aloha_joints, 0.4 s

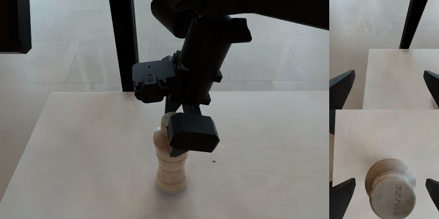R joints 31 124 113 -74 -15 -63, 356 15 157, -6 26 -96, 100 9 -3, 86. L joints 0 69 73 -43 -1 0, 350 249 337, 78 0 -62, 0 -100 -1, 86. Camera 62 28 491, 72 0 -70, 0 -100 0
[-0.004, 1.199, 1.282, -0.756, -0.009, 0.005, 1.00, 0.545, 2.171, 1.974, -1.285, -0.254, -1.096, 1.00]

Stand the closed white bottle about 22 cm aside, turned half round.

[-0.004, 1.199, 1.282, -0.756, -0.009, 0.005, 1.00, 0.551, 2.181, 1.943, -1.251, -0.255, -1.121, 0.24]
